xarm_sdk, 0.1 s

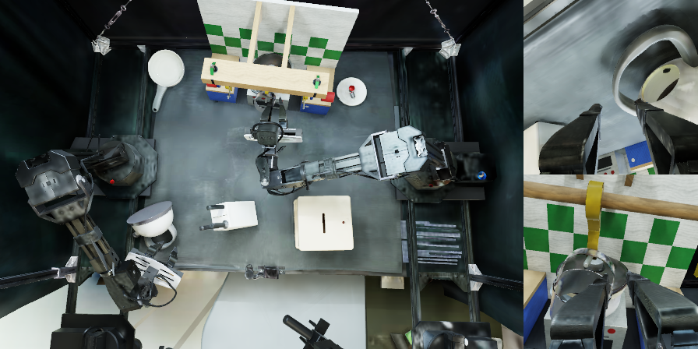R 145 -4 209, 100 -6 4, -7 -98 16, 15. L -246 300 71, 49 -6 -87, 43 88 18, 28. Camera -200 22 1029, 18 1 -98, 2 -100 -1
right.set_servo_cartesian([144.7, -3.9, 209.2, 75.4, -80.3, 100.8])
right.set_gripper_position(195)
left.set_servo_cartesian([-246.2, 300.3, 71.4, 168.2, 27.1, 148.6])
left.set_gripper_position(376)

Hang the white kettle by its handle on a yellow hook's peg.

right.set_servo_cartesian([146.1, -4.3, 213.9, 73.1, -81.0, 103.1])
right.set_gripper_position(203)
left.set_servo_cartesian([-235.6, 298.2, 57.9, 168.0, 26.7, 149.0])
left.set_gripper_position(385)
